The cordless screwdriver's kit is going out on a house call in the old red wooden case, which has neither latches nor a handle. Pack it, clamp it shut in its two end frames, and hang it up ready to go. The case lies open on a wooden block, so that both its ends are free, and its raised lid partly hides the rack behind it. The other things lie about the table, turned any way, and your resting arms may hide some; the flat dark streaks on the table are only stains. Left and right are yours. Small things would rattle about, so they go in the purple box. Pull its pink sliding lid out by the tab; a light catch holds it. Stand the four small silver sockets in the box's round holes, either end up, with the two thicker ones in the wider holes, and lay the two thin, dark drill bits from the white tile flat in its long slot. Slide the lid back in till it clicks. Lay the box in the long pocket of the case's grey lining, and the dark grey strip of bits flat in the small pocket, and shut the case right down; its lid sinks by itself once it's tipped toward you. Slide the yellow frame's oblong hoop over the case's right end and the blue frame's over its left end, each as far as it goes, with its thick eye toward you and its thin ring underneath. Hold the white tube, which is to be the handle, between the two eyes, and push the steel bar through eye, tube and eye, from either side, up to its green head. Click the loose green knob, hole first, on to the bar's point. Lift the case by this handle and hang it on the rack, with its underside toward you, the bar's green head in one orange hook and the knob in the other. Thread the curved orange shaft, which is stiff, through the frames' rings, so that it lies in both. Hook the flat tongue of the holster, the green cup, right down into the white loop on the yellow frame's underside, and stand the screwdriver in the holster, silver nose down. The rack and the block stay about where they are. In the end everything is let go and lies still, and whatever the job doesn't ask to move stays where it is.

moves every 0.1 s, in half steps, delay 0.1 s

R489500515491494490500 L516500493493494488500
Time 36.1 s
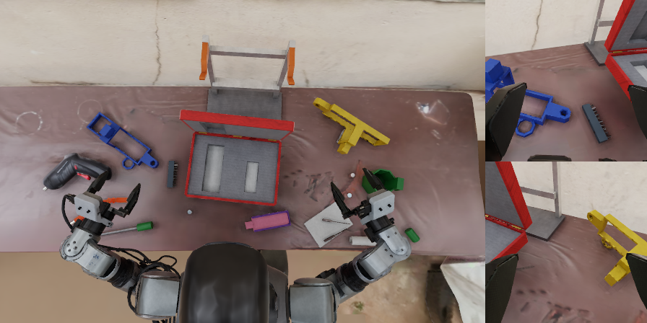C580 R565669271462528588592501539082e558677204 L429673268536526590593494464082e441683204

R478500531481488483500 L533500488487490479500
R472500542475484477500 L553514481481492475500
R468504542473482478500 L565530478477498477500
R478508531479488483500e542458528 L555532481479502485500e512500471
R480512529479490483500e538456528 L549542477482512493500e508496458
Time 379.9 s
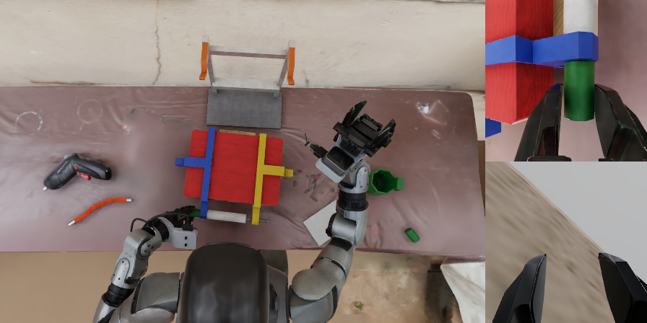C580 R549591283491401513574485434038e561660239 L468698247555574539489552415023e429665185

R585506513494506532505
R583508511494506530500
R585512509494506530500
R585516507494506530500
R583516507494506530500
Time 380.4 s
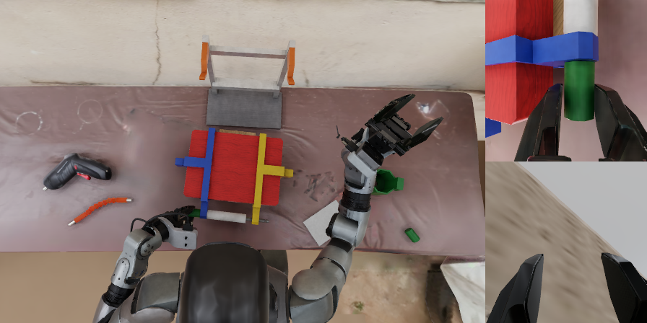C580 R568592285515403517572499431043e561661238 L468698247555574539489552415023e429665185

R580520505494506528500
R582524503494508530500
R578526504494508528500
R576528500494508528500
R576534500494508528500
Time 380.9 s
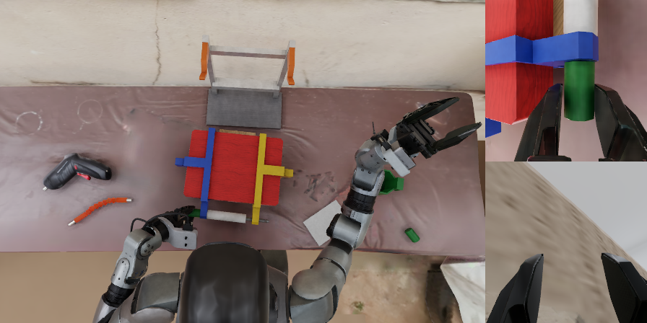C580 R586597285538409518567513427043e561662237 L468698247555574539489552416023e429665185

R574534498494508528500
R572538496494508528500
R572540494492508529500
R566540494493508526500
R564542492493508526500
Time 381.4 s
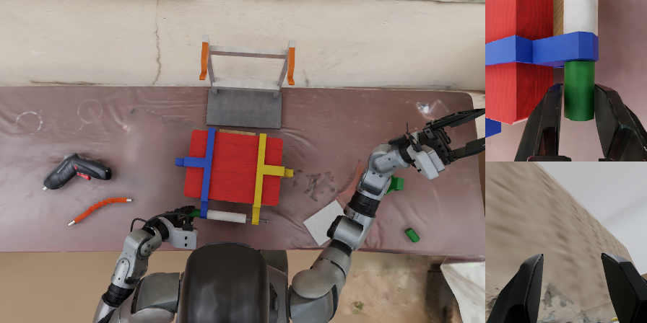C580 R603605283559421518557525422043e562663236 L468698247555574539489552416023e429665185

R564548490494508528500
R559546489493508526500
R557548487493510526500
R557552485493510526500
R551550485493510526500
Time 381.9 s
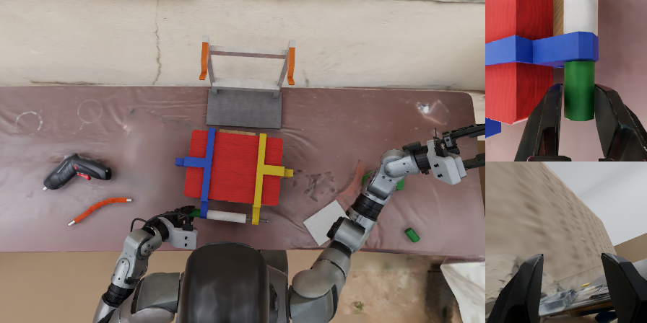C580 R617616280576437515545534417043e562663235 L468698247555574539489552416023e429665185

R549554483493510526500
R549558481491510527500
R543554484493510524500
R541556482493510526500
R539560480494512528500
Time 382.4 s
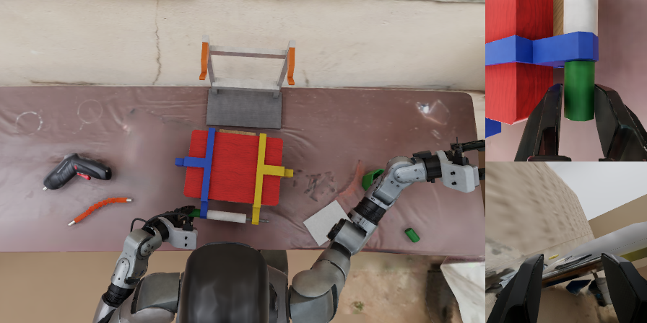C580 R628628275589455510530539413043e562664234 L468698247555574539489552416023e429665185

R533554480493510524500
R531558478493510524500
R531562476491510527500
R525556479493510524500
R523558475491510525500
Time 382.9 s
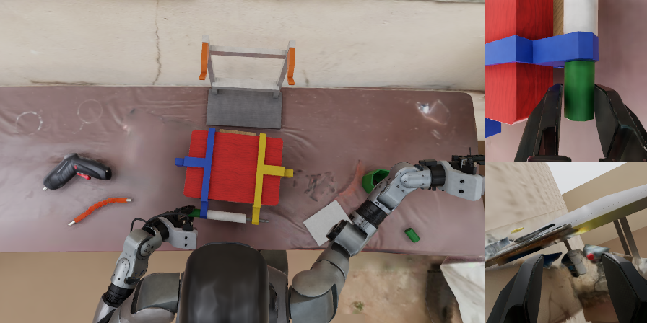C580 R636642269597477503512542410043e562665233 L468698247555574539489552416023e429665185

R520564473491512527500
R517556477493510522500
R513556475493510524500
R511562473491512527500
R507554476493510522500
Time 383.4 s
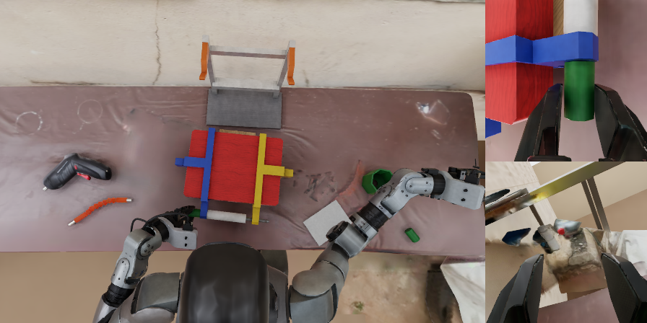C580 R641657262600498494495540409043e562666232 L468698247555574539489552416023e429665185

R503556474493510524500
R500562472491510527500
R501552476491510523500
R497552474493510522500
R492560470491512527500
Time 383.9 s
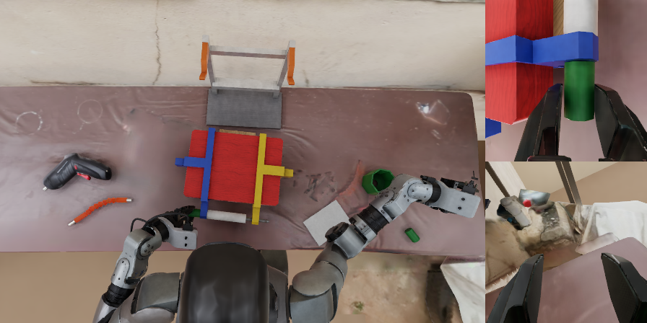C580 R641671255597519484478535409043e562667231 L468698247555574539489552416023e429665185

R493546474493508522500
R488548473493510524500
R484556471491510527500
R487544477493508520500
R483546475491508523500
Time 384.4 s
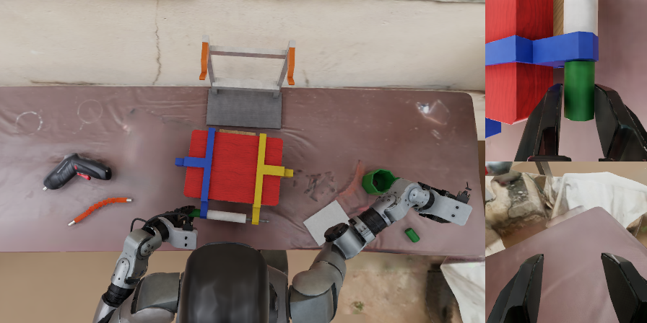C580 R638684248588539475463526411043e561668231 L468698247555574539489552416023e429665185

R474554471491510527500
R479544475491508523500
R475544475491510525500
R470546474491510527500
R473540478493508522500
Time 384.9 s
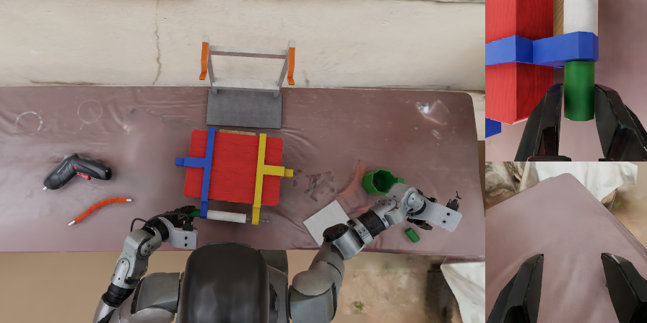C580 R632696242576556466451515414043e560669230 L468698247555574539489552416023e429665185

R475534481493506518500
R479526483493506514500
R479524483493504514500
R483518487495502512500
R487512491494500508500
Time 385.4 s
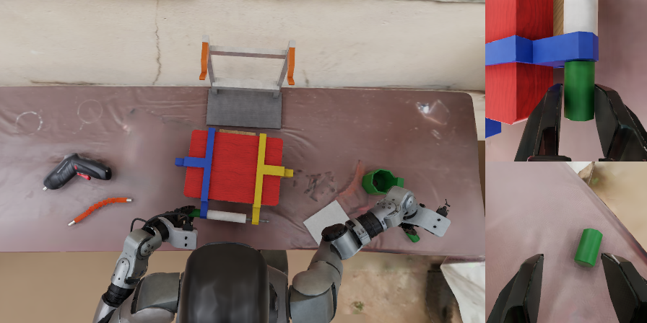C580 R626704238563567461443505418043e559670230 L468698247555574539489552416023e429665185

R494504492494502504500
R494504492494500502500
R496504492494500502500
R496502494494500502500e496498506
R496502494494500502500e496498508
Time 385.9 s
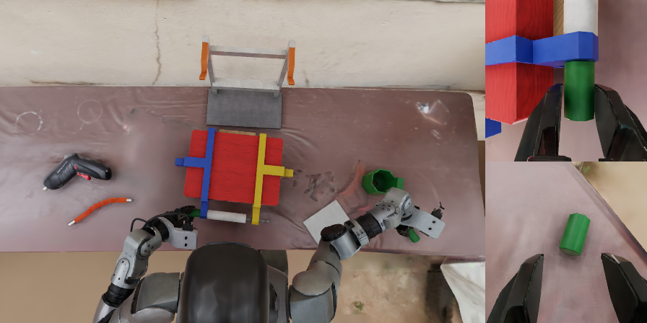C580 R623708237557572459441501419043e559671230 L468698247555574539489552416023e429665185

R498500492492500502500
R504496494492498498500
R506492498494496496500
R508488498494496494500
R510486499494496492500
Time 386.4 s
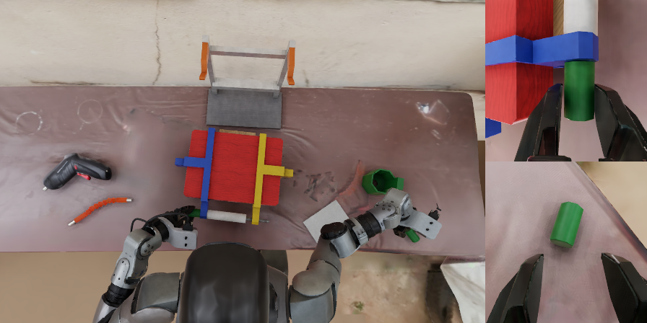C580 R621710236553574458440498420043e558670231 L468698247555574539489552416023e429665185

R508488498494498494500
R508488498494498494500
R508488500494496494500
R510486499496496492500
R510486499496496492500
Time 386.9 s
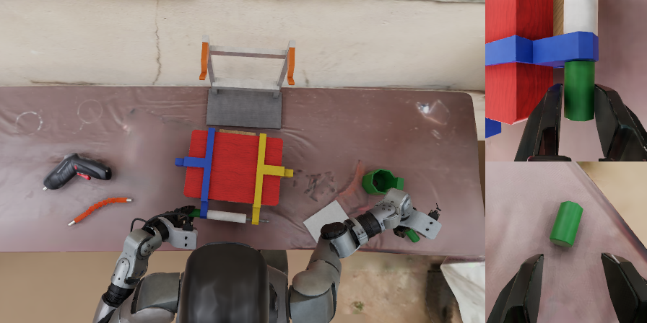C580 R621710236552574458440497420043e558670231 L468698247555574539489552416023e429665185

R510484499494498492500
R508488498494496494500
R508490498494496494500
R510486497494496492500
R508488500494496494500
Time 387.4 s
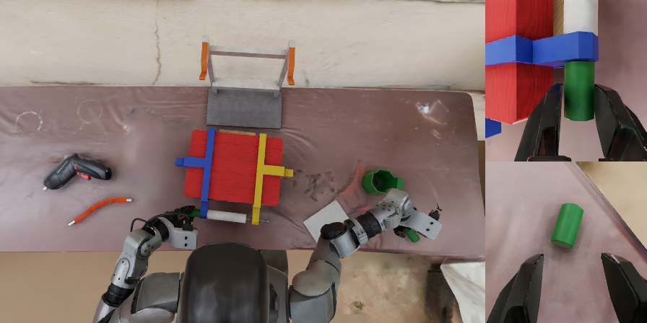C580 R621709236553574458440498420043e558670231 L468698247555574539489552416023e429665185

R508488500494496494500
R508488498494496494500
R508488498494496494500
R508488500494498494500
R508488500494498494500
R508488498494498494500
R510486497494496492500
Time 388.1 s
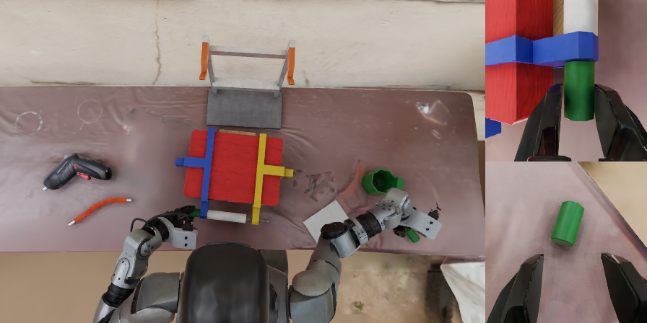C580 R621710236552574458440498420043e558670231 L468698247555574539489552416023e429665185

R510486497494496492500
R510486497494496492500
R508488498494496494500
R508488498494498494500
R508490498494498494500
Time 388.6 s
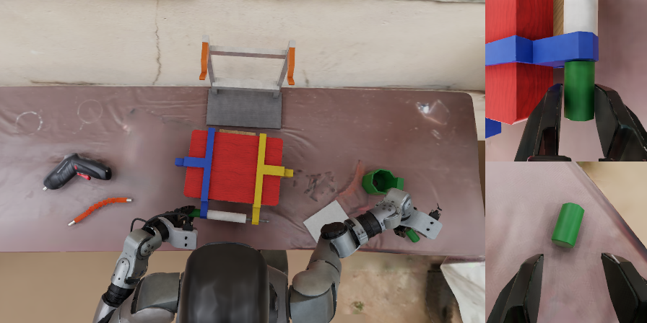C580 R621709236553574458440498420043e558670231 L468698247555574539489552416023e429665185

R508490498494498492500
R510486497494496492500
R510486497494496492500
R510486497494496494500
R508488498494496494500
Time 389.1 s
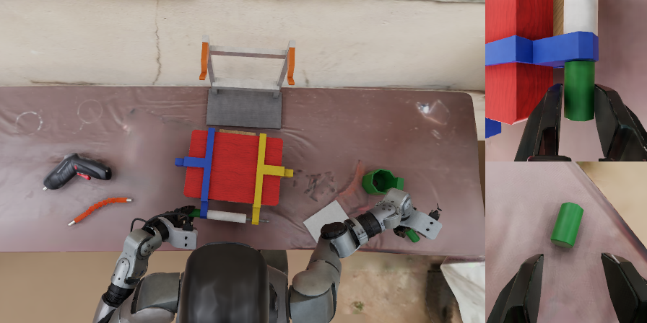C580 R621710236553574458440498420043e558670231 L468698247555574539489552416023e429665185

R508488498494496494500
R508488500494496492500
R508488500494496494500
R508488498494496494500
R510488497494498492500
R510486497494498492500
R510488497494498492500
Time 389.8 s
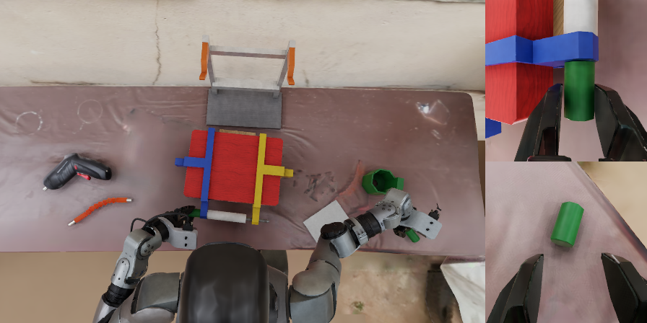C580 R621710236553574458440498420043e558670231 L468698247555574539489552416023e429665185

R510486499494496492500
R510486499494496492500
R510486499494496492500
R510486499494496494500
R518492493494496492500
R527500488494496492500
R525500489494498492500
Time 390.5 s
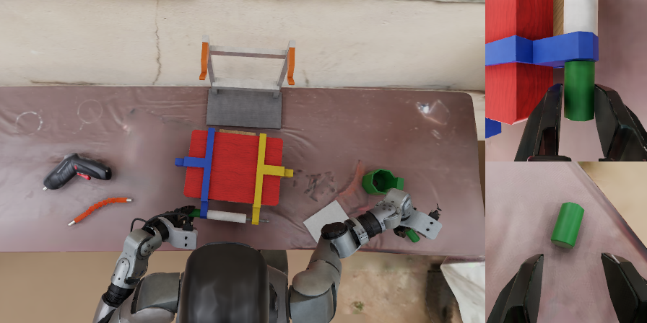C580 R622710236553574458440498420043e559670231 L468698247555574539489552416023e429665185

R523502487492498492500
R523502487492496492500
R523502487492496492500
R519496489492498492500
R519494487492498492500
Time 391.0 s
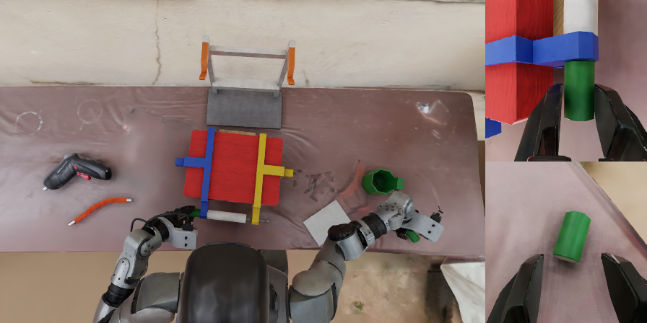C580 R625713234553574458440498420043e562668230 L468698247555574539489552416023e429665185

R519494489494498492500
R521496489494496492500
R521496489494496492500
R520494491492496492500
R518490491492498492500
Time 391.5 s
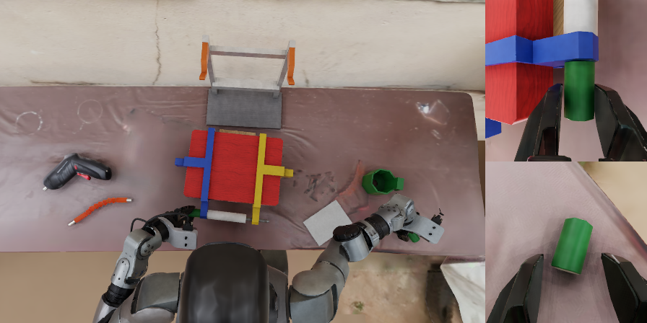C580 R627715233553573458440498420043e564666230 L468698247555574539489552416023e429665185

R514488493494496492500
R512488495494496492500
R512488497494496492500
R514486495494496492500
R514484495494496492500
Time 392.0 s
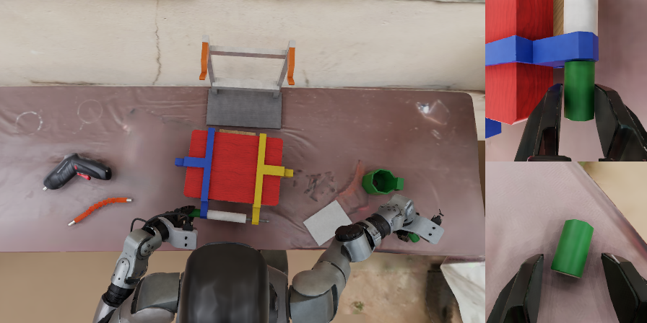C580 R627716232553573458439498420043e565665230 L468698247555574539489552416023e429665185

R514482495494496492500
R512486493492496494500
R512488493492496494500
R510490493492496494500
R512486495494498492500
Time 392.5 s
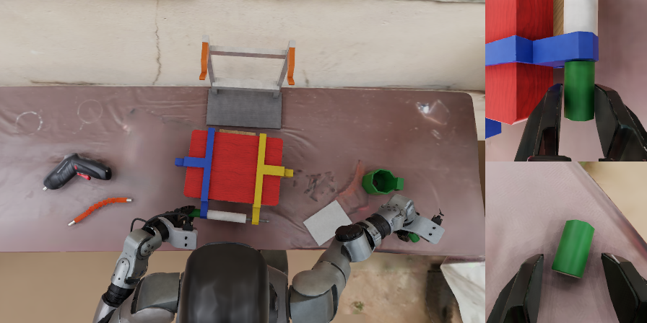C580 R627716232554573458440498420043e565665230 L468698247555574539489552416023e429665185

R514484495494498492500
R514484495494496492500
R514484493494496492500
R514484495494496492500
R512486495492496494500
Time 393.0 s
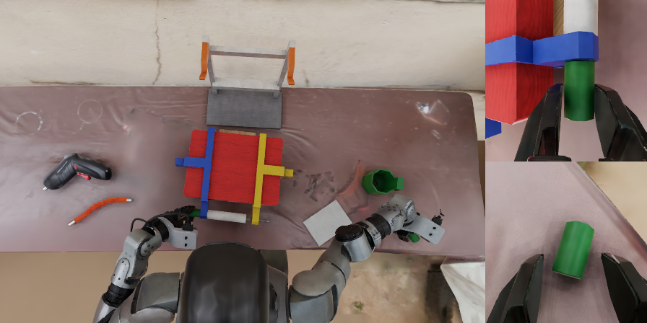C580 R627715232554573458439499420043e565665230 L468698247555574539489552416023e429665185

R510488493492496494500
R512486493494496492500
R514484495494496492500
R512486495494496494500
R510488495492496494500
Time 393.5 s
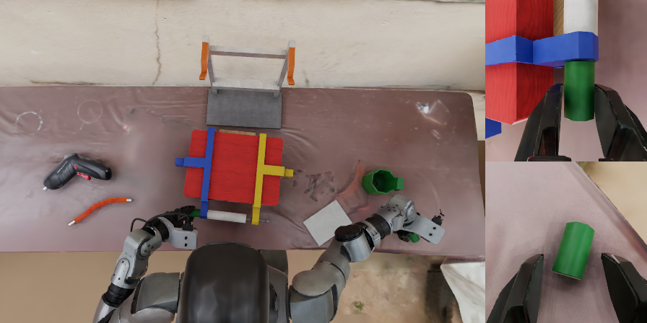C580 R627715232554573458440499420043e565665230 L468698247555574539489552416023e429665185

R512488495494498494500
R510488495494496494500
R510488495494496494500
R514484495494496492500
R512486495494498494500
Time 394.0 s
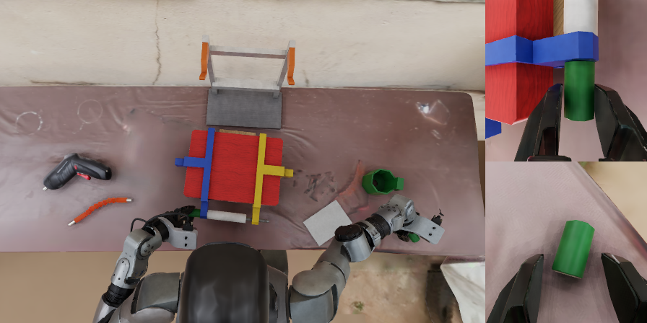C580 R627715233554573458440499420043e565665230 L468698247555574539489552416023e429665185

R512486495494498494500
R514484495494498492500
R514486495494496492500
R512486495494496492500
R512484495494496492500
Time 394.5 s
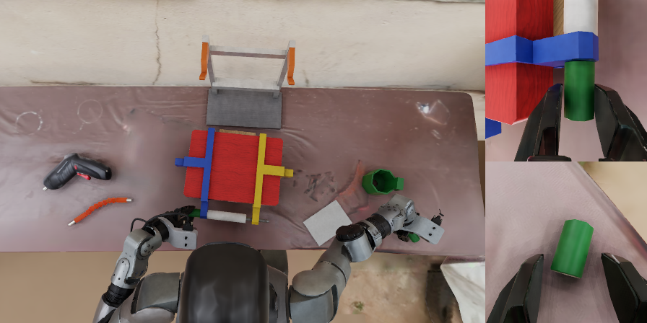C580 R627716232553573458439498421043e565665230 L468698247555574539489552416023e429665185

R512486495492496492500
R512486493492496494500
R512488493492496494500
R514484495494496492500
R512486493492496492500
